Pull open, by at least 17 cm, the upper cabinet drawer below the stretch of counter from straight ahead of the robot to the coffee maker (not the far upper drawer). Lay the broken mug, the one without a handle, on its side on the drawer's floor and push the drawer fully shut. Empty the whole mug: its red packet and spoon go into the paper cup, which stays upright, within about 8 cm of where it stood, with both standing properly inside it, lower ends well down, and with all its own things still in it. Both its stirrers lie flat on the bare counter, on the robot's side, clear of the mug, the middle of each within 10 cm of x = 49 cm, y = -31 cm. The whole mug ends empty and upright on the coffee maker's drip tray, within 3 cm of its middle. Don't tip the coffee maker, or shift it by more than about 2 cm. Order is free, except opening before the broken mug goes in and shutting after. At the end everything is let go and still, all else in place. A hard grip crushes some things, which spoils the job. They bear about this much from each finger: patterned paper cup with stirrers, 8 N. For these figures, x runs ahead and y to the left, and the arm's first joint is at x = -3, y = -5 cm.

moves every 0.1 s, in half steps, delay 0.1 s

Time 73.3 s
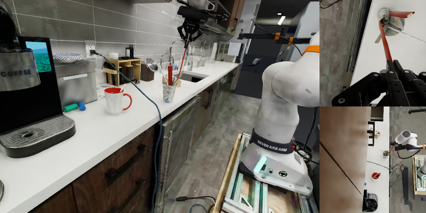C524 R537509469496596527405488529006e632444373

R494536513
R496536511
R496536511
R496536511
R496536511
R497536510
R497536510
R497536510
R497536510
R497536510
R497536510
R497536510
R497536510
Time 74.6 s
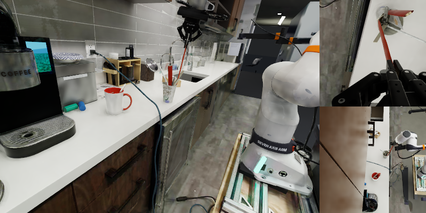C524 R537508469495596528405487529006e632444373

R498526508
R498518506
R499508504
R499500502
R500492500
R501482498
R501472498
R503462497
R502446499
R501436498
R500428500
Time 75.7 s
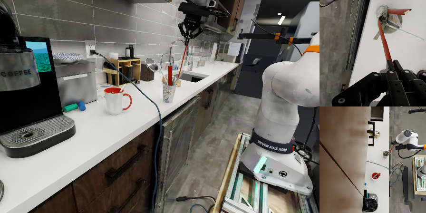C524 R538502469496596529405487529006e633444372

R498426499
R496426499
R494426498494498500495
R492446498494496500495
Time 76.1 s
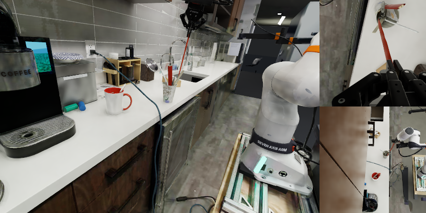C524 R539492469496596529406486531006e633444372

R492468500494496500495
R489486501494494498495
R489496503494494498495
R489498503494494498495
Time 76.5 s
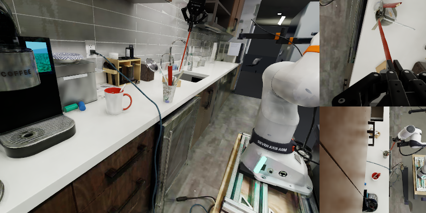C524 R539489468495596529406486531006e633444372

R489498503494496498495
R490496505
R494498506
R496498507
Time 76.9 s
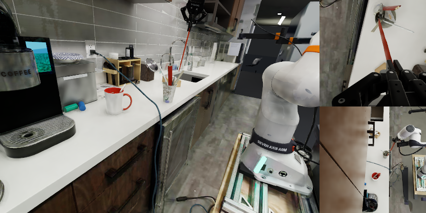C524 R538488468495596527405487529006e631444372

R500500506
R503500503
R504500501
R504500499
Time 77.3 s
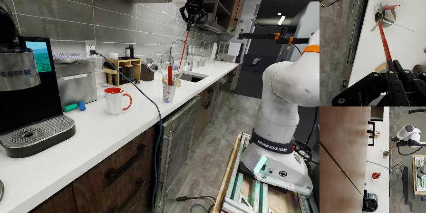C524 R537488469496596527405488529006e629443372

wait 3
R501500496
R501500496
R501500496
R500504500503498505495
R500508506504496507495
R500524508504496507495
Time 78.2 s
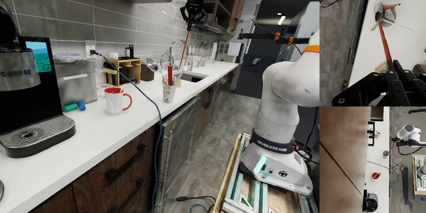C524 R538488469496596527405487529006e630443372

R495538509505496506495
R494550506505498506495
R491554508505498504495
R493552508505498504495
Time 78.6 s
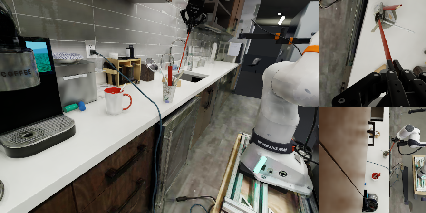C524 R538493469494596526405487528006e631444372

R493546508505500504495
R495538509505500504495
R495526509505500504495
R495522509508500502495
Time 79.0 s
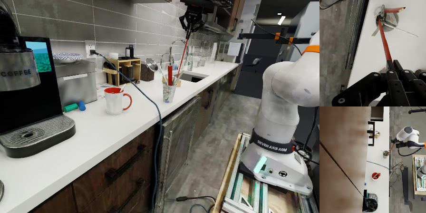C524 R538499470494597525405487528006e631444372

R495522509508500502495
R495524509508500502495
R497526510508500502495
R496524511508502502495
